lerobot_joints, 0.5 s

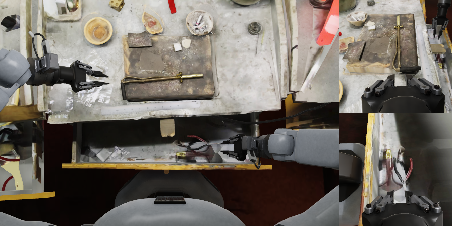R joints -155 -36 55 103 42 5 -8, 260 -192 -151, 5 51 -86, 100 -5 3, 24. L joints 150 20 -94 -92 -51 1 49, 453 201 80, 9 -70 -71, -99 -13 0, 22. Camera 167 1 1112, 17 0 -98, 0 -100 0
{"right_j1.pos": -155.3, "right_j2.pos": -36.3, "right_j3.pos": 55.2, "right_j4.pos": 102.8, "right_j5.pos": 41.6, "right_j6.pos": 5.0, "right_j7.pos": -8.0, "right_grip.pos": 27, "left_j1.pos": 150.0, "left_j2.pos": 20.3, "left_j3.pos": -93.9, "left_j4.pos": -92.3, "left_j5.pos": -51.0, "left_j6.pos": 1.1, "left_j7.pos": 49.2, "left_grip.pos": 24}

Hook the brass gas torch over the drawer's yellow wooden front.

{"right_j1.pos": -155.6, "right_j2.pos": -40.5, "right_j3.pos": 53.3, "right_j4.pos": 101.6, "right_j5.pos": 42.9, "right_j6.pos": 5.9, "right_j7.pos": -6.2, "right_grip.pos": 26, "left_j1.pos": 149.5, "left_j2.pos": 22.3, "left_j3.pos": -92.6, "left_j4.pos": -90.7, "left_j5.pos": -51.6, "left_j6.pos": -0.4, "left_j7.pos": 49.3, "left_grip.pos": 22}
